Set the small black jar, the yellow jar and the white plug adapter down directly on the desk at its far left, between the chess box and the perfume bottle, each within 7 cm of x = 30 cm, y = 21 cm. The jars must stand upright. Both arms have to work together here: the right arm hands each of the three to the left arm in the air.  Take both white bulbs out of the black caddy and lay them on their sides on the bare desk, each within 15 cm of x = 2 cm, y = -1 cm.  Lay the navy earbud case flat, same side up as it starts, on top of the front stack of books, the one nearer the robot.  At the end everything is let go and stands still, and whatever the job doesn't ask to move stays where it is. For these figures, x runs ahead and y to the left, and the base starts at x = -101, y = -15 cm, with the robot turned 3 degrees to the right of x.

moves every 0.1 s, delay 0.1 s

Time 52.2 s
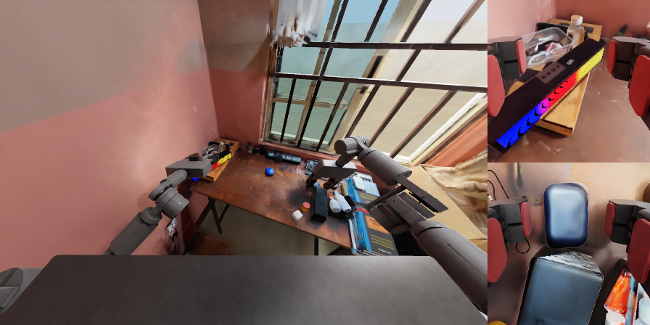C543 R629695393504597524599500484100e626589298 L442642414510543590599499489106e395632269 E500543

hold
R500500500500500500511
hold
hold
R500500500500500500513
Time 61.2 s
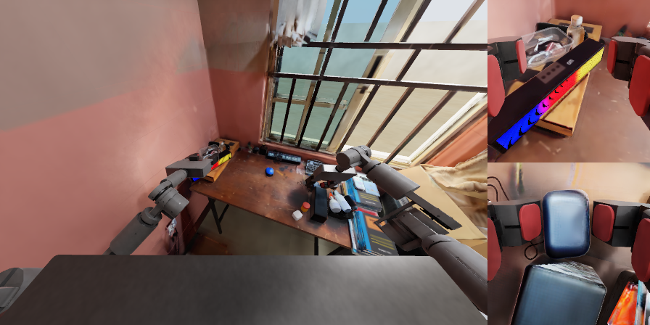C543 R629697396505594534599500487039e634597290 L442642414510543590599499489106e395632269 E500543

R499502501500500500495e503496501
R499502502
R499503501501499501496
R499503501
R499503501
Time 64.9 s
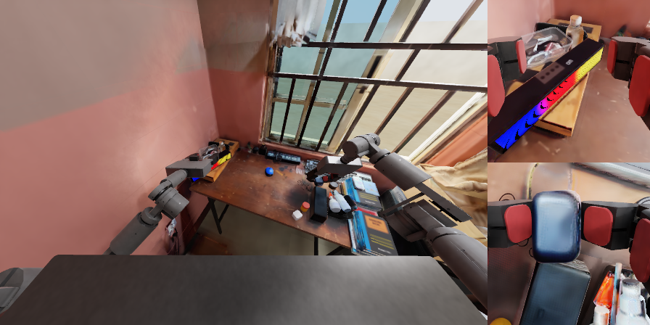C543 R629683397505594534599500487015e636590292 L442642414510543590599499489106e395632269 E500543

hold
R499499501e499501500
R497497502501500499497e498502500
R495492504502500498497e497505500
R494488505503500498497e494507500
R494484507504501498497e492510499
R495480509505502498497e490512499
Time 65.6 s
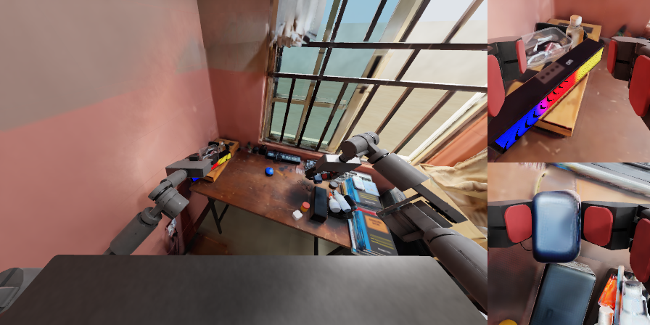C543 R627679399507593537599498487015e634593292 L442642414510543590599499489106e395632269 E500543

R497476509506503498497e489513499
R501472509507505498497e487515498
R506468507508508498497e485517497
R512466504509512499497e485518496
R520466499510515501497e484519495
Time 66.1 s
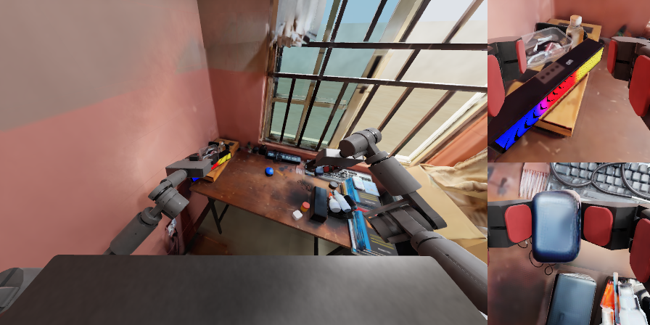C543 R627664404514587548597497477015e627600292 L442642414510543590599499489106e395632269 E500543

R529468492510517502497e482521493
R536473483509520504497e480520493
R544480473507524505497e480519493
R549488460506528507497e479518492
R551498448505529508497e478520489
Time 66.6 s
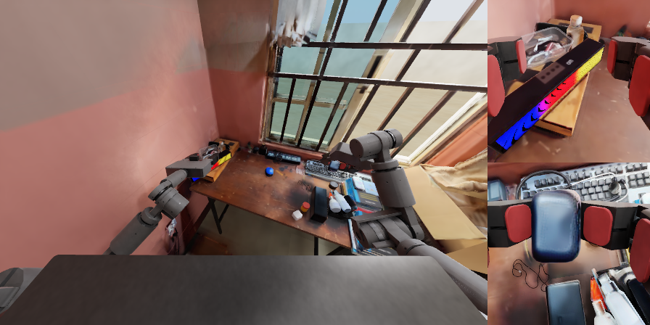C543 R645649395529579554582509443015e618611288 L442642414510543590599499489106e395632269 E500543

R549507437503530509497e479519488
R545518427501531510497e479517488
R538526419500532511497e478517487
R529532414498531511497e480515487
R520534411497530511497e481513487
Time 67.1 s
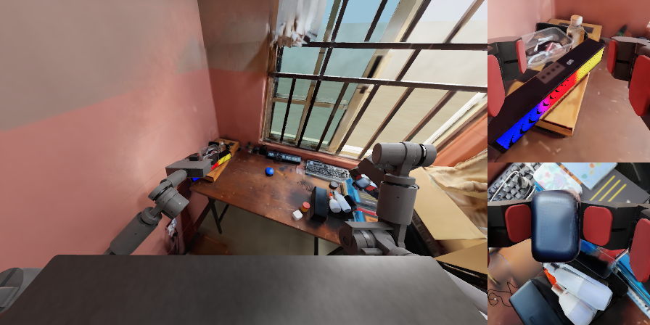C543 R668656358540584537535523409016e607620282 L442642414510543590599499489106e395632269 E500543

R510534415496528510497e483511487
R502532420496525509496e484510488
R497527430496521508496e486508490
R494522443496517506496e489505492
R493516458497513505496e492504494
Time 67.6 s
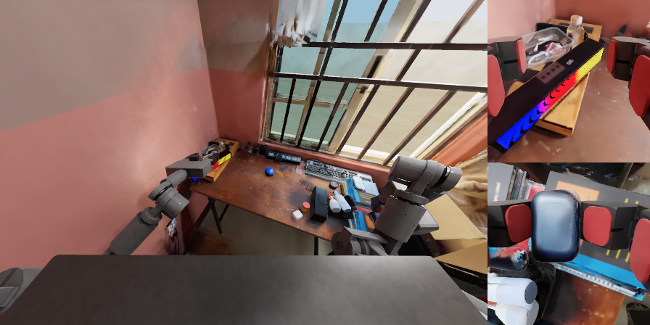C543 R671672318537592514488519403016e599625276 L442642414510543590599499489106e395632269 E500543

R495509475498507503496e496502497
R498504490499503501496e498501499
R499501497
hold
hold
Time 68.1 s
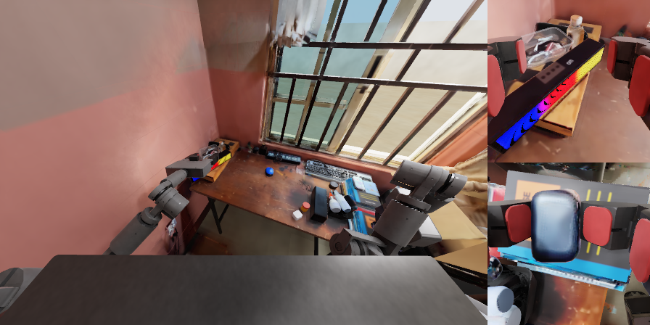C543 R669675309535593508478517404016e597626275 L442642414510543590599499489106e395632269 E500543

hold
R500505499
R500509500
R500510500
R500510499
R499508500
R499506500
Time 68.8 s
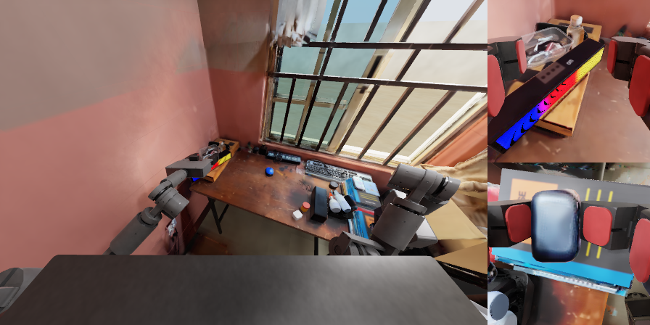C543 R670679309535593508478517404016e595628273 L442642414510543590599499489106e395632269 E500543

R498499500500500500514
R497493500500500500514
R497491500499500500530
R497489502500500500529e507496506
R497490503500500500521e506496506
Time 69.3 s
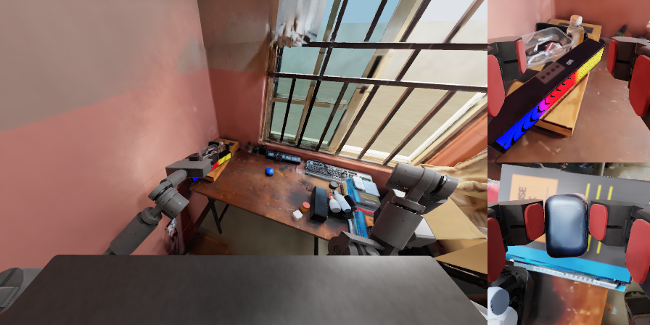C543 R668677309535593508478516404043e595627273 L442642414510543590599499489106e395632269 E500543

R498492504500500500522
R499495504500500500533
R500496504500500500529
R500493502500500500536
R500490501500500500540
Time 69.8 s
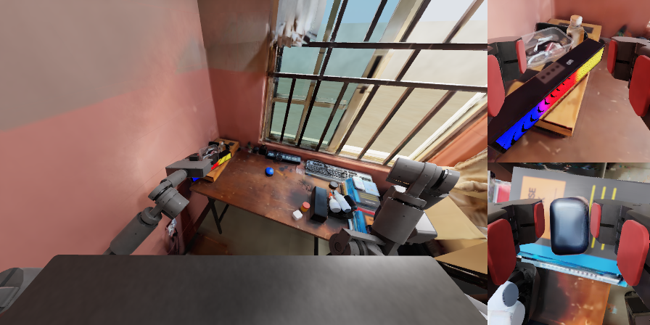C543 R668674311535593508478517404084e597625276 L442642414510543590599499489106e395632269 E500543

R500488500500500500509
R500488499
R500488499500500500505
R500488500e497490513
R500494500e495492510
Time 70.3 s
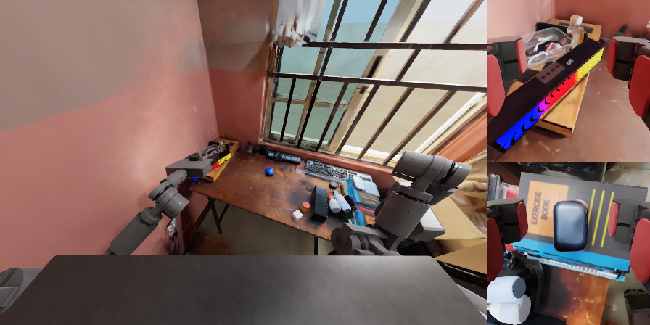C543 R668668311535593508478517404106e599623280 L442642414510543590599499489106e395632269 E500543

hold
hold
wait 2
R501499502e503499501
R505495510501497500500e508499502
R511491519503494498500e514499501
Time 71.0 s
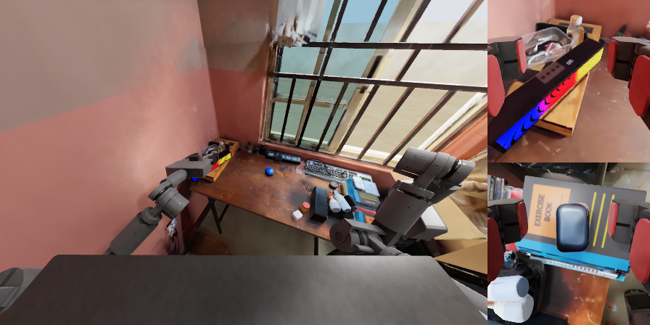C543 R668666312535593508478517404106e599621282 L442642414510543590599499489106e395632269 E500543

R515486527505491497500e518500499
R517481534506487496500e524498499
R517478537506485495500e529498497
R516476539505483495500e532497496
R513474538504482494500e535495495
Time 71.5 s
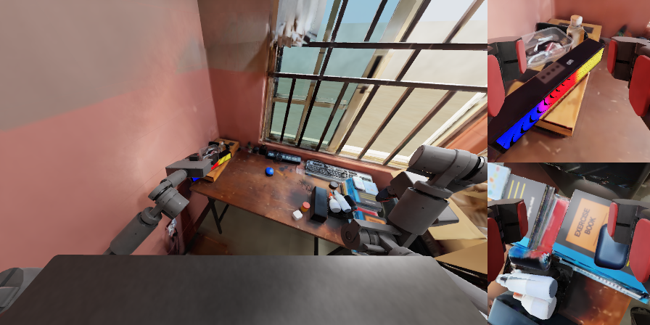C543 R676657328538589525501526404106e611620282 L442642414510543590599499489106e395632269 E500543

R509474535504481493500e536495492
R504475532502480493500e535493491
R501478527500480494500e536491491
R497482521499480494500e534490490
R494487514498481494500e530491489
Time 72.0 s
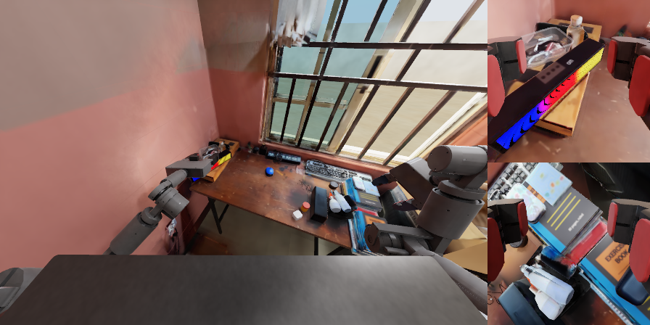C543 R679645345536584541538527411106e629616277 L442642414510543590599499489106e395632269 E500543

R492491510497483495500e528490489
R491495505496486496500e524490490
R491497502496488497500e518492492
R494499500497491498500e514494494
R496499499499495499500e508497495
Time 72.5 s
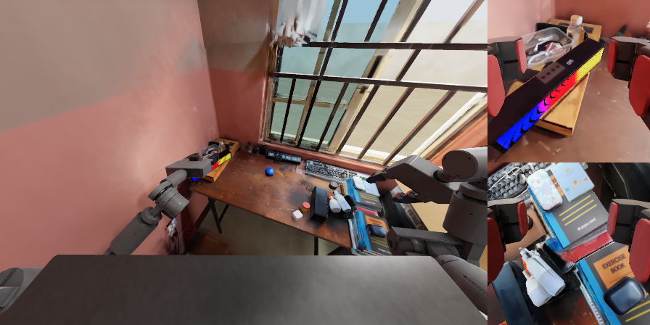C543 R675641349530584545562519424106e641612273 L442642414510543590599499489106e395632269 E500543

R498499500e503499498
R500500500
hold
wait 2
R499501501499498499500e502499499
R497502504498493498500e507497495
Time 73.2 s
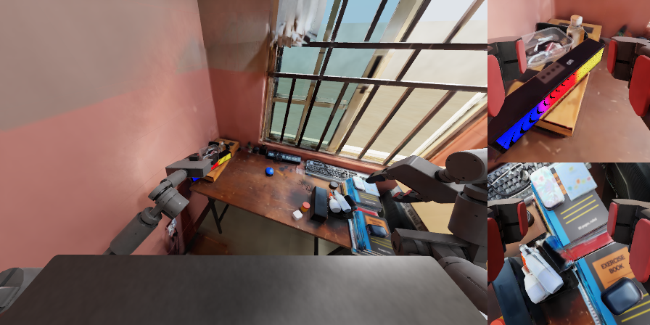C543 R675641349530584546565518426106e644611271 L442642414510543590599499489106e395632269 E500543

R493505507497487497500e514495489
R488509507495482496500e520493483
R482515505494478496500e525490478
R476519500493476497500e526489474
R470524493492474499500e527485473
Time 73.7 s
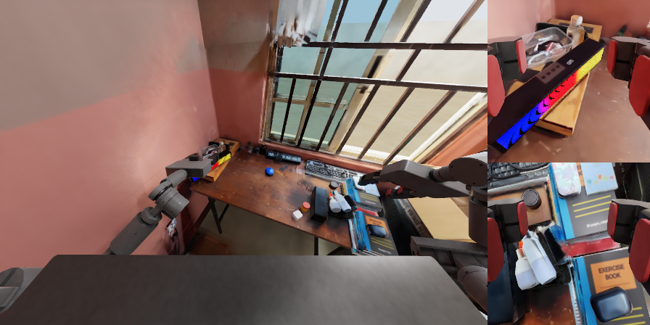C543 R668646352521586547585508448106e653608263 L442642414510543590599499489106e395632269 E500543

R467525487492476502500e526483472
R466524481492479503500e523482474
R468521478493481504500e519483477
R472518478494485505500e515485480
R478513482496490504500e511487485
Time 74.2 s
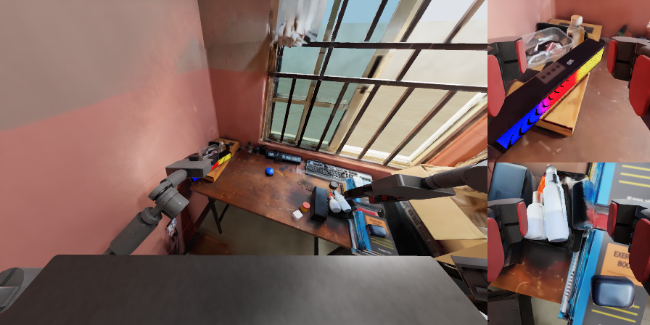C543 R651658344499592539599507485106e664600250 L442642414510543590599499489106e395632269 E500543

R487506489497494503500e507492491
R496502496e503496498
hold
hold
hold
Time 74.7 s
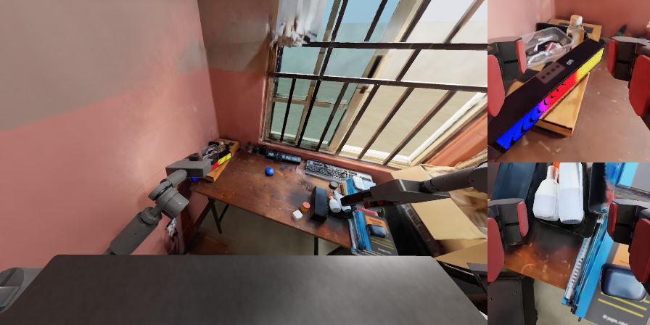C543 R646662339492594534599511492106e667597247 L442642414510543590599499489106e395632269 E500543

hold
R500502501500499498495
R500505502500499496495
R499507504500498496493
R499508504500498496493
R500510504500499497493e501497499
R500512505500500499493e502497496
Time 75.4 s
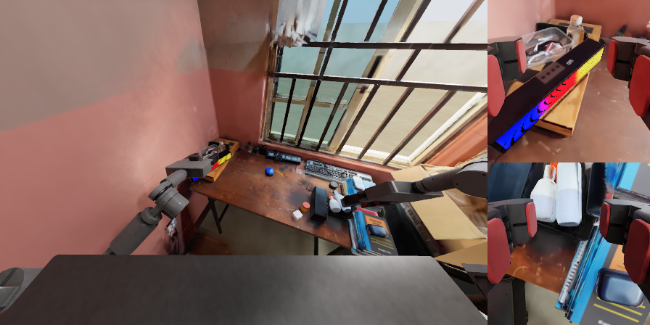C543 R645665341497594534600505495071e666597248 L442642414510543590599499489106e395632269 E500543

R500512505500500499509
R500513504500500500493
R500512504500500500508
R500511504
R499509504e503496497
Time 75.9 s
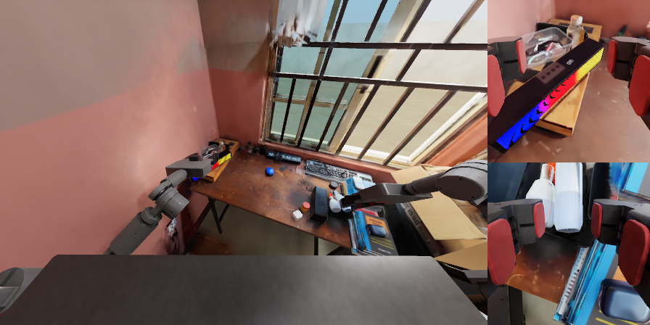C543 R645671344498594534600504495058e666597247 L442642414510543590599499489106e395632269 E500543

R499508503500500500514e504494496
R501508502500500500493
R500508503500500500493
R500507502500500500493
R499505502500500500493
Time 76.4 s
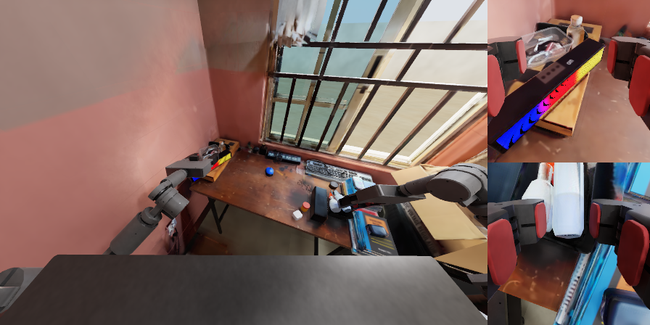C543 R645675345498594534600504495054e666597247 L442642414510543590599499489106e395632269 E500543

R499505501500500500493
R500505502500500500493e504493497
R500506502500500500493e504492498
R500505502500500500493
R500500500500500500493 B500500500
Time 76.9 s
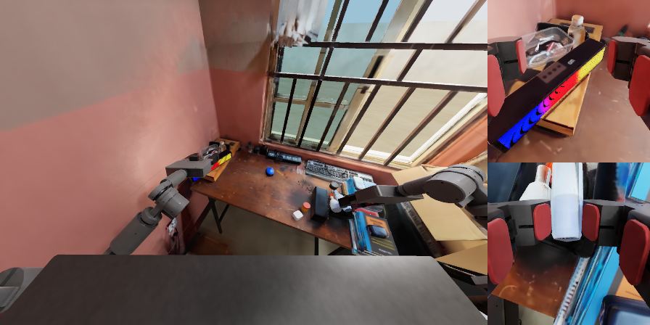C543 R646677347499594535600503495027e667596246 L442642414510543590599499489106e395632269 E500543

R500500500500500500495
R500505499499500500496
R500502500
R500494500
R500488499500500500507
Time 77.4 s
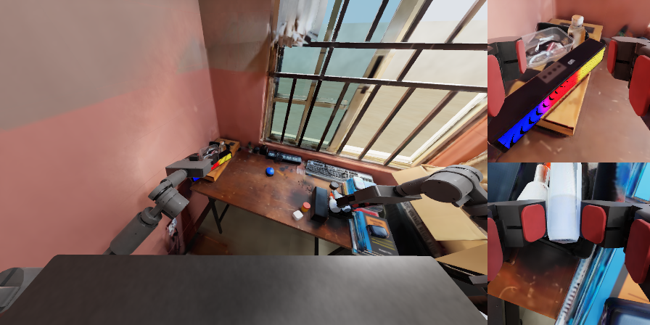C543 R646678347499594534600503495015e666596247 L442642414510543590599499489106e395632269 E500543

R500486499
R500485500
R500486500
R500486500e505489501
R500486499e505488501
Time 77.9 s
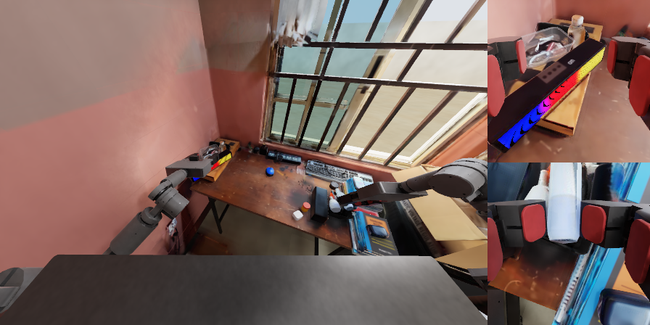C543 R646671346499594534600503496015e667594249 L442642414510543590599499489106e395632269 E500543

R501485500
R500486500
R500486500
R500486499
R500486499
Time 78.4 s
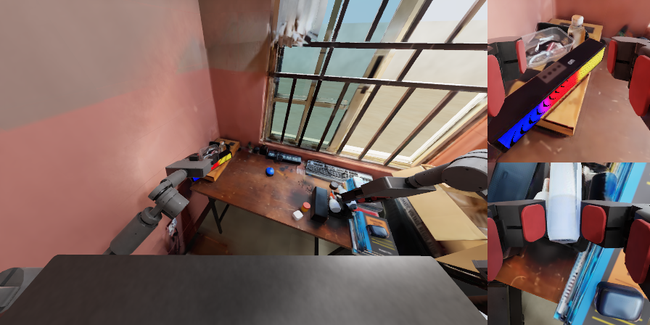C543 R646664346499594534600503496015e668590251 L442642414510543590599499489106e395632269 E500543

R500486500
R500486500
R500491500e502493501
R500498500e502495498
hold
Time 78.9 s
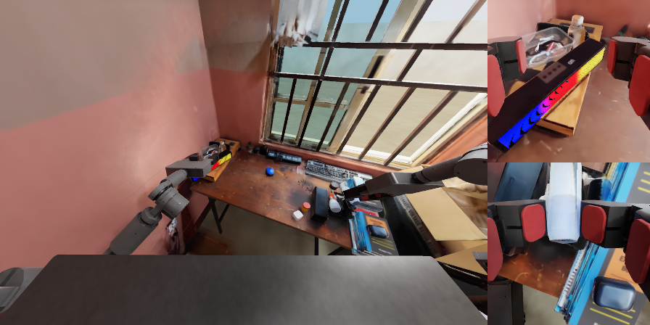C543 R646658346499594534600503496015e669588253 L442642414510543590599499489106e395632269 E500543

hold
hold
R495502503e499502502
R480510513500498502500e493506511
R460520526500494504500e486512522
R440528536500491505500e477517533
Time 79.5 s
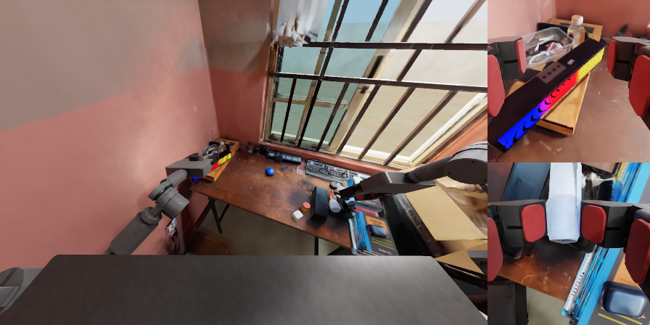C543 R640661349496594534600505498015e666589257 L442642414510543590599499489106e395632269 E500543

R424532541501489505500e469519540
R409533543502487504500e460519544
R395533543502485503500e451517548
R389530539503484501500e445513546
R384524535505482500500e440510542
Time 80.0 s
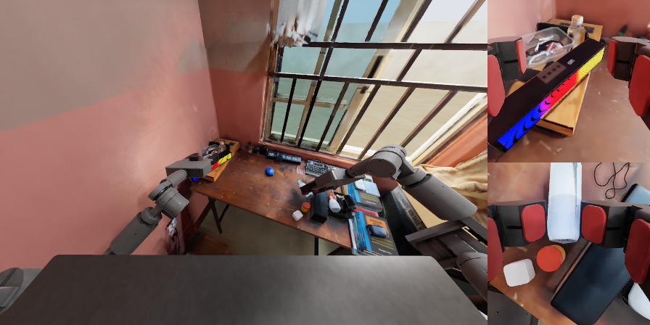C543 R595678371482593533597512521015e647598278 L442642414510543590599499489106e395632269 E500543

R388518527507482499500e439506535
R391511521508483498500e440502529
R402505515508484498500e443499523
R418501509507486498500e452497516
R437498505506489498500e463496510
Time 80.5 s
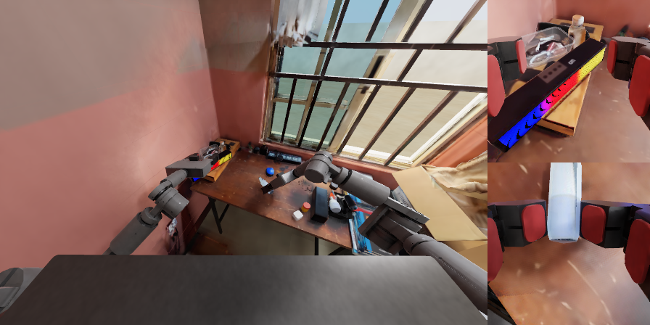C543 R540686384473589537586505550015e619601294 L442642414510543590599499489106e395632269 E500543

R463497502504493499500e478498505
R486498500502497500500e492499501
R498499501
hold
hold
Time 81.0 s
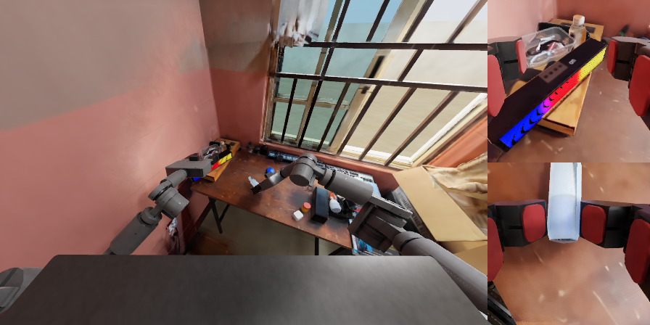C543 R527685385472587540582500558015e610600297 L442642414510543590599499489106e395632269 E500543

hold
R500506500
R500512499
R500508500
R500509499
R500512501
R500508500e501497502
